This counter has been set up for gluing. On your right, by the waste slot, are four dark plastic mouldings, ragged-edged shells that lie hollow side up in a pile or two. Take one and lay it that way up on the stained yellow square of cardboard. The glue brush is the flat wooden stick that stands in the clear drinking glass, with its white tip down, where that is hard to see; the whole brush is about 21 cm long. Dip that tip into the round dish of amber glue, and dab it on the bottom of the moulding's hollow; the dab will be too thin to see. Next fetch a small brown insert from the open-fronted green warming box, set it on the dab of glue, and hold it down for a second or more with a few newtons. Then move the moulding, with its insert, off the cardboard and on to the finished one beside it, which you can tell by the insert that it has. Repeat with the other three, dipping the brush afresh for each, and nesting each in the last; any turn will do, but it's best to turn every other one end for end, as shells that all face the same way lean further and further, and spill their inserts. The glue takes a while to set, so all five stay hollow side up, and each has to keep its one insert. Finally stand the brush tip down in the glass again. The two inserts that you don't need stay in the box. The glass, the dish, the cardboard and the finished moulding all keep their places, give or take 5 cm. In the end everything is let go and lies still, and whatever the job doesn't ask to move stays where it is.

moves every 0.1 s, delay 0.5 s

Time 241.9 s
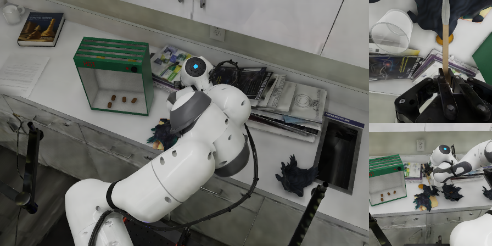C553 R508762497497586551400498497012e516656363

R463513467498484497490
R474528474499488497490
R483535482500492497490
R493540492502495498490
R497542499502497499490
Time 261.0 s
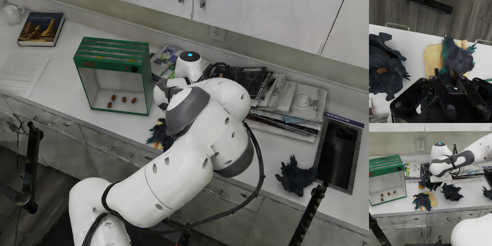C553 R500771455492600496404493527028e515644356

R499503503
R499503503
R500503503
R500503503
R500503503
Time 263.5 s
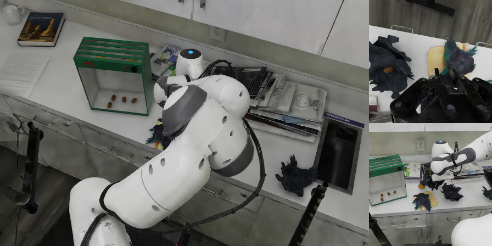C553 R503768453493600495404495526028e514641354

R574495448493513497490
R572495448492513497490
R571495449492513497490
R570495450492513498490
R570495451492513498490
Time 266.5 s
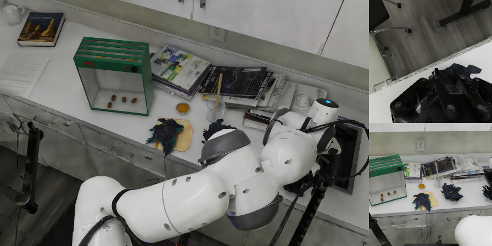C553 R604778389492595469437519575028e530660337

R501506500
R501514500
R501517500
R501518501
R501516502
R501514502
R502510503
R502506503
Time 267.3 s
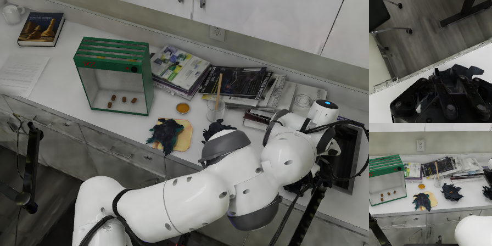C553 R604779388492594468437520575028e530661337

R503504504
R503503504502500498490
R503502504502500498490
R503503504
R502503503502500499516
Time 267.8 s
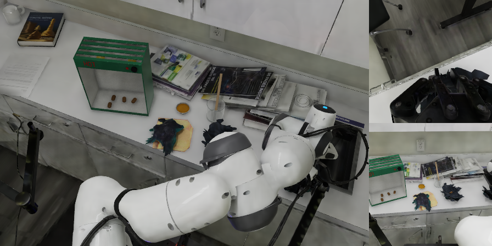C553 R603784387491594467436520574028e531664338

R501502502502500499516
R500502501501500499516
R499501500501501500510
R498500499
R497500498
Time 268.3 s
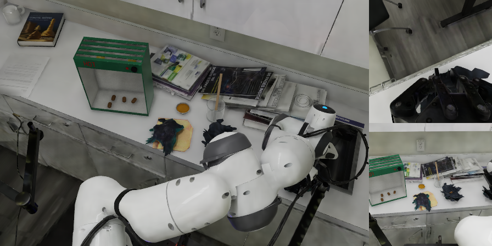C553 R604784388492594468436520574028e531665338

R497500499
R497500499
R497500499
R498499499
R498499500
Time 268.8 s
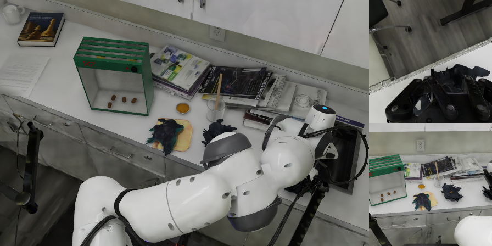C553 R604785389493595469436520574044e531665338

R499498501
R499489504
R500480507
R497470513
R494462516
R481466521499498501500
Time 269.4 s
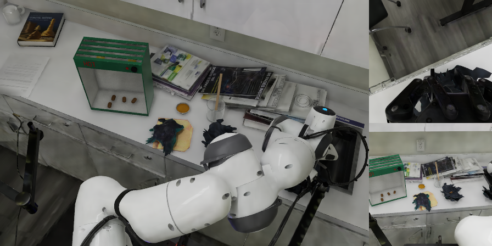C553 R604785388493595469437520575044e531664337

R470473525500496501500
R453482533500495501500
R441487539501494501500
R434490545502492500500
R431490549503492499500
R431489549504491498500
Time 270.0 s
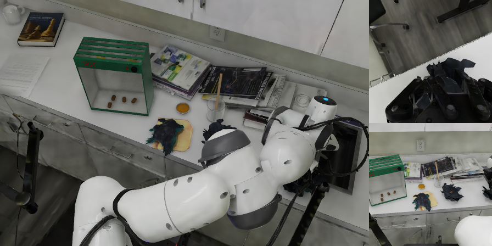C553 R603777395494596472436518575044e530661338

R432489549504491497500
R434489548504491497500
R436490548504491497500
R438492550504491497500
R439494551504491496500
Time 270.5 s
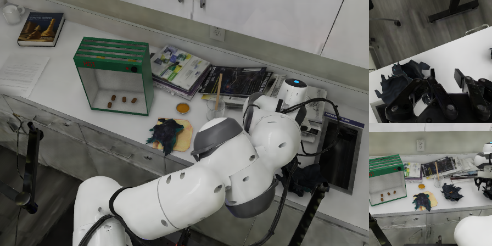C553 R581775415494597477430513570044e527654341

R440497553504491496489
R440499554505491497489
R440501556505491497484
R441504557506491498493
R441507559506492499487
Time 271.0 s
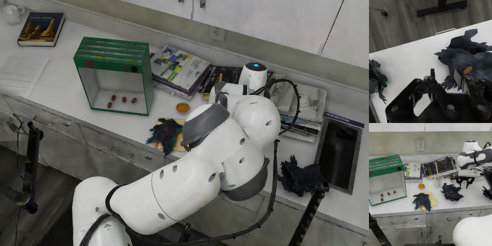C553 R553773436496599484423507563044e522649348

R441510561506492499493
R443511563506492500487
R444512565506492500493
R452514560506493500489
R460516555505494499495
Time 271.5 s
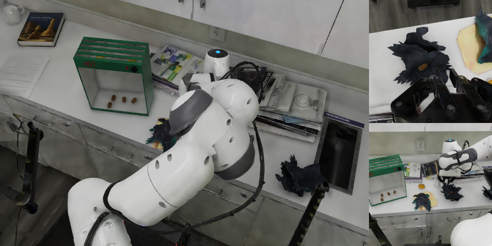C553 R527773456499599490416505554025e516650359

R475526542504497499495
R487534532
R500536522
R507534516
R510524513
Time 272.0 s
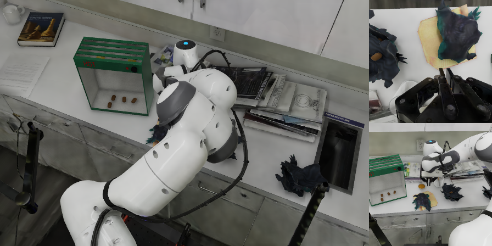C553 R502776476499600497410501544008e509656371

R510514511
R510507511
R509503510
R508503509
R507503508
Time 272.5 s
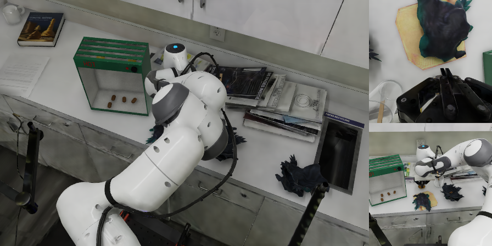C553 R494786483498600499410499543005e505664378

R506504506
R505504504
R503503501
R502502499
R501500498
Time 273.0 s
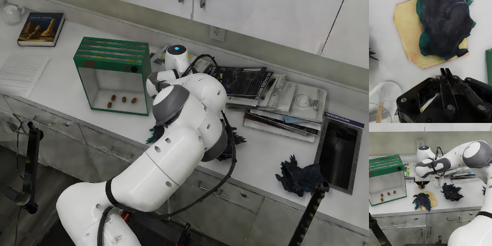C553 R495787485498600500410498543005e505667379

R501499497
R501498497
R500498498
R500498498
R499498499
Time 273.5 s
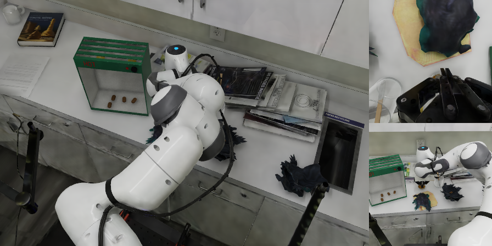C553 R496789487500600501410500543005e504668380

R499498499
R499498499
R499498499
R498505499
R497513500
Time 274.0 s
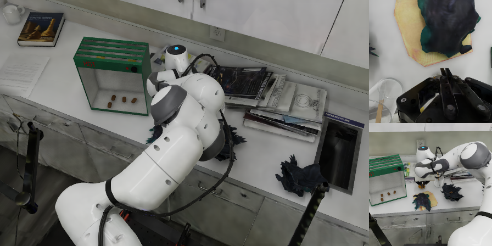C553 R497789486500600500410500543005e504669380

R496521500
R495529500
R496531502
R497530505
R498525506
R498521505
R498515503503500500494
R497511500503501500514
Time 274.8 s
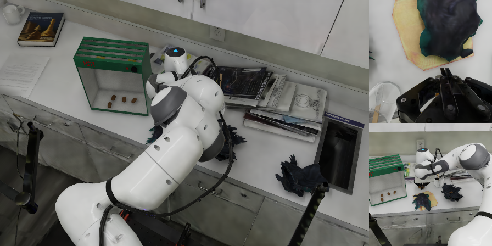C553 R495793485500600498409501542005e504670381

R496508497503501500500
R495506495503501500500
R493505492503501500495
R493504489503502500486
R494503487503502500487
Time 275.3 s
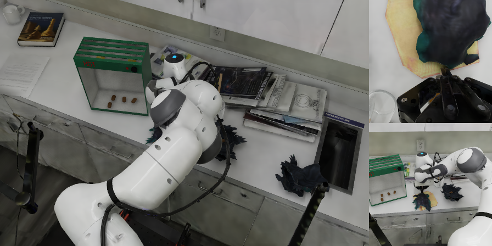C553 R494799484500600497409501542003e503675382

R495501486502503500500
R497499488502503500500
R498498490502503500500
R499497493502502499500
R499497495502502499494
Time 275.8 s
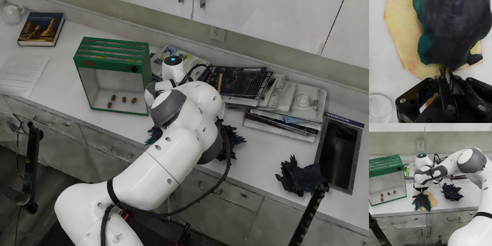C553 R493801483500600498408501540007e503675382

R500491498503503499514
R501484500503503499500
R502474499502502499500
R502466498501502499493
R499457494501502500486
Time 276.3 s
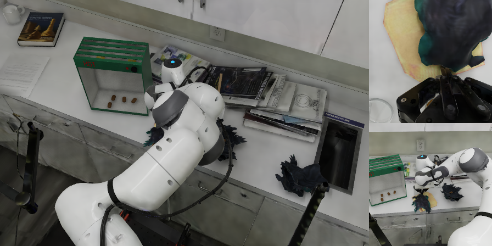C553 R492801480499600497408500540005e505674381

R497452488500502501489
R494456474500500500507
R493463462501499500508
R490474444503496499520
R488481432506495498515
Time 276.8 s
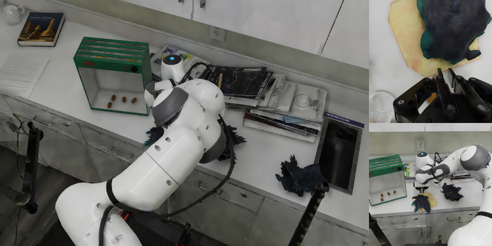C553 R493795482501600500409500541012e505669379

R485485419509493498528
R483484410510492498521
R484483409510491497525
R486481412509492497516
R488487427508493497520
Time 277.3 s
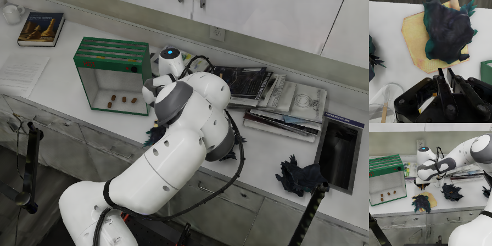C553 R492783477501600502408500538014e508658373

R489493442507495497514
R490506462505497497505
R490517478504499499500
R491519493503500500500
R491518503503501501500
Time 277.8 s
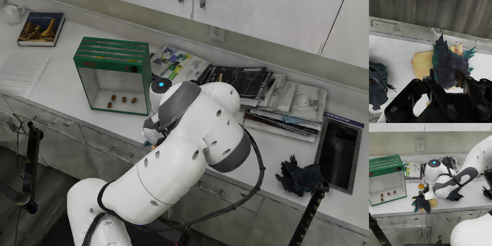C553 R486781446502599515403499525052e512640357

R491511509503501502500
R493506512503501502500
R495502514503501502500
R495501513503501502500
R495500513503501502500
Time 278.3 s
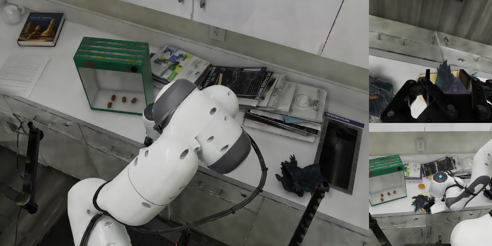C553 R484786430506598518402502521062e510635354

R495500512503501502500
R495500511502500502500
R496501508
R498501504
hold
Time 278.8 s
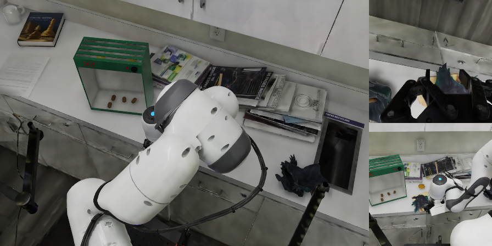C553 R484788430506598518402502522062e511637355

hold
hold
hold
hold
hold
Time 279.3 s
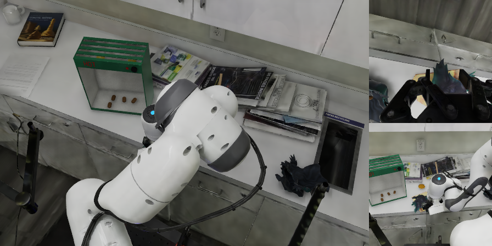C553 R482788433505598520402500522062e511638356

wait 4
R499506500504504499500
R498513502509507497500
R496523504514512496500
R495531505517516495500
R494530507516515496500
R493524510514514498500
R495514509510510499500
R498505508507506500500
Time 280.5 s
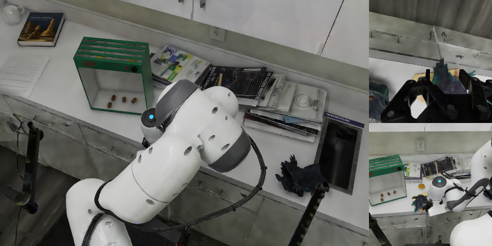C553 R482789433507597525403501525062e512640357

R500499507504504500500
R502496507503503499500
R502496507503503499500
R502497506503502499500
R500498504
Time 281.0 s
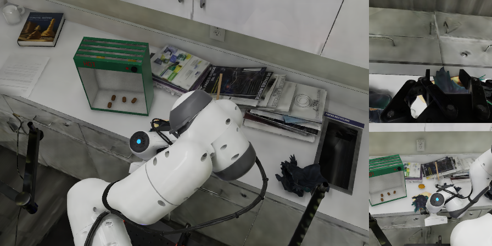C553 R480799433516591537407501537062e517650358

hold
hold
R499501498
hold
hold
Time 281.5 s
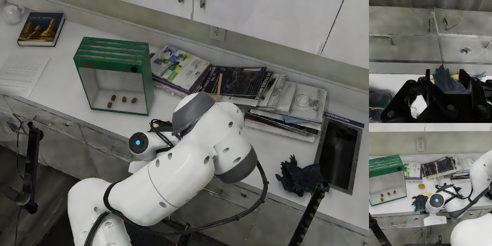C553 R481799435517590540408500539062e518651357

hold
hold
hold
R501505502
R502511504
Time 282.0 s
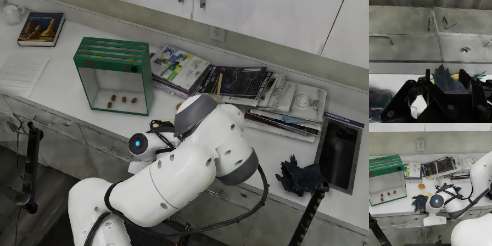C553 R481799435517590540408499540062e519652356

R502516506500500500494
R502519507500500500494
R503521508
R503521508
R503520509
R503519509
R502515508
R501512506
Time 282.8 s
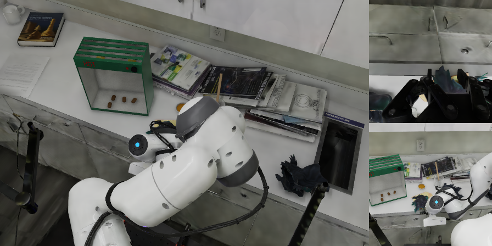C553 R481801436518590541408500540055e520654357

R501509504
R502508503
R502507502
R501506502
R499504502499499500460
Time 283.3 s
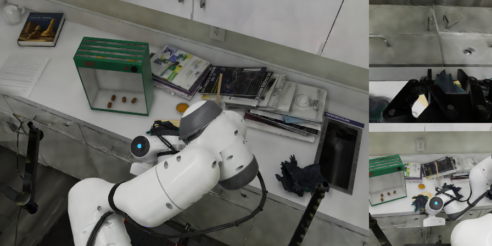C553 R482805437517590541409499541055e521659358

R499502501499499500460
R499501500499499501460
R500500499499500501460
R501500499499500501465
R501499499499500501466
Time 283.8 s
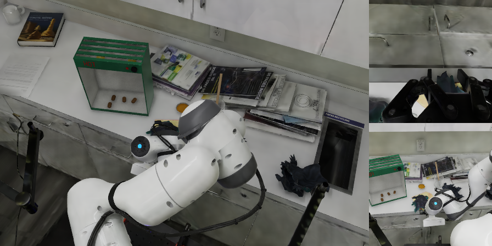C553 R482807438518590541409500541054e520660359

R500499499499500501466
hold
hold
hold
hold
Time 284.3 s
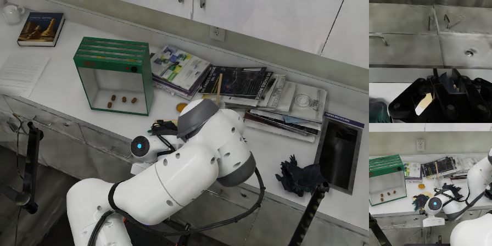C553 R482807439518590541408500540034e520660360

R500495499499501501490
R501490499497501501490
R501484500494500502490
R502478501492500502490
R503472502490500503490
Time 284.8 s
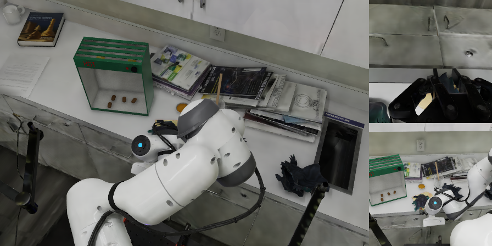C553 R482807439517590540408500540034e520660360

R504468504488499503490
R504466505487499503490
R504465505487498502490
R504469503488498501490
R504474500490497500490
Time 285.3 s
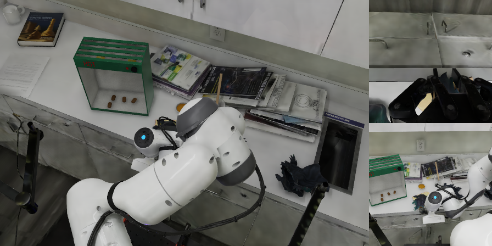C553 R481805438513594533409498541034e519658360

R502482498493497499490
R501489495496498498490
R500495492497498498490
R500497491497499497490
R500497491498499497490
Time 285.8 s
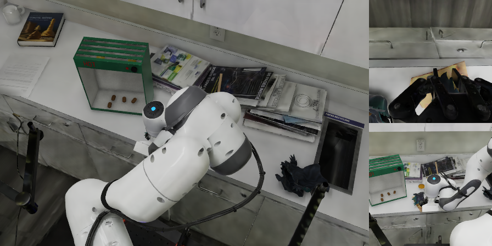C553 R482796441505598518409497542034e515649361

R500497491498499497490
R500497492498499497490
R501497493498499497490
R502497496
R501498498
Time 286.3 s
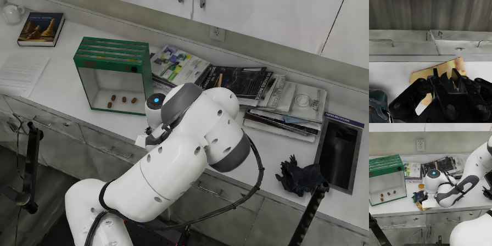C553 R483792443503599514409497541034e513646360

hold
hold
hold
hold
hold
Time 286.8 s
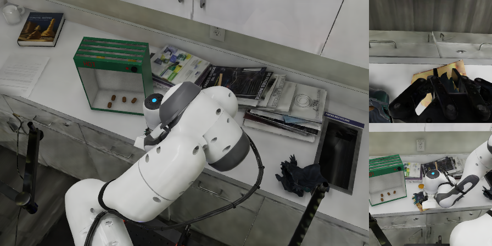C553 R483791441505599513408499540034e512644360

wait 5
R503494504499499501490
R506488506498498501490
R511476510495496502490
R517467513494494502490
R521460514493492502490
R523458513493491502490
R524459511493490502490
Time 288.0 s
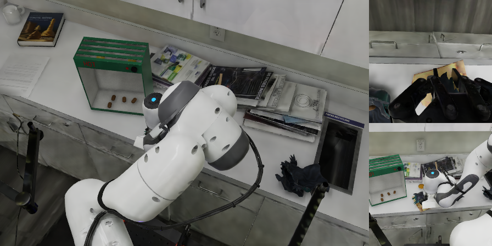C553 R483791440505599511409500540033e512643360

R524459510493489503490
R525460509492488503490
R526460509492488503490
R526461509492488502490
R526462509493488502490
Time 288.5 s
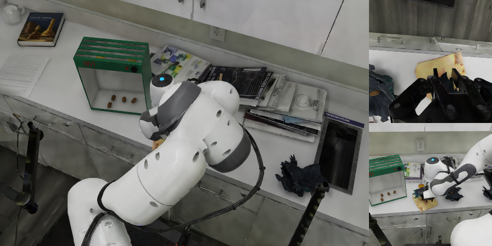C553 R487779445501600502406501535033e512640356

R522469507495490502490
R519476506496492502490
R516485503498495501490
R513492502499497501490
R511496502
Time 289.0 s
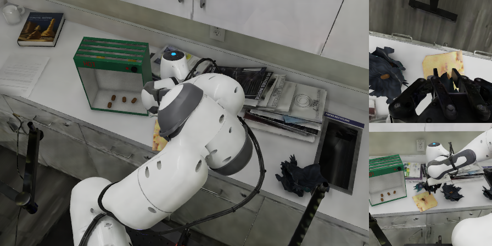C553 R494765447499600491402501522033e512637353

R510497502
R510497502
R510497503
R509497502
R507498501
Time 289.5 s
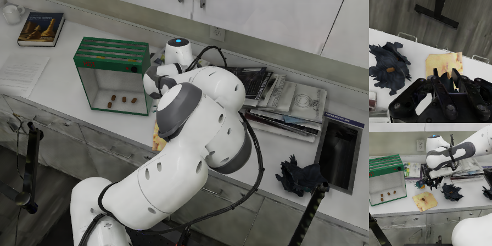C553 R496758448498599486401500515033e512636353

R503499501
hold
R498501500
R498501500
R498501500
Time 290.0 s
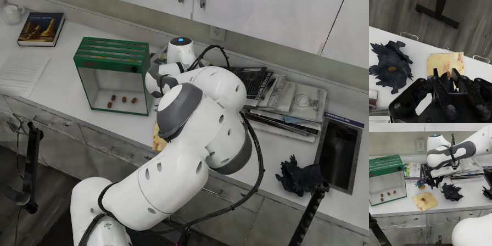C553 R499758448498599486401500514033e512636352

R498501500
R498501500
R499502500
R499502500
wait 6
R501499502501494500490
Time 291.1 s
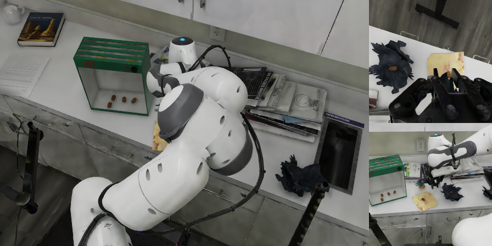C553 R499757448498599486401499514033e512636352

R502498503502489500490
R503497506503478500490
R504496508504471500490
R505496510505465501490
R505496510505463501490
R505497510506462501490
R505497510506461502490
R503496510505462500490
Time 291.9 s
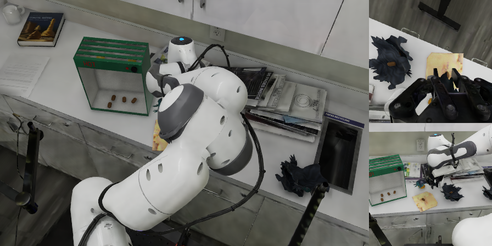C553 R499757449499599487400499501033e512637352

R502496511504462498490
R502496511500466489490
R502495510496470481490
R501493510494473475490
R501490512493474470490
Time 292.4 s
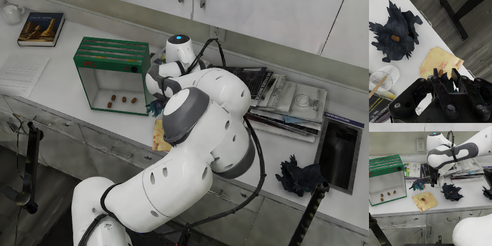C553 R500755453502600492410499456033e514638351

R506487514493475468490
R511484514493475466490
R513482515493475466490
R513482515493475466490
R511482514493475467490
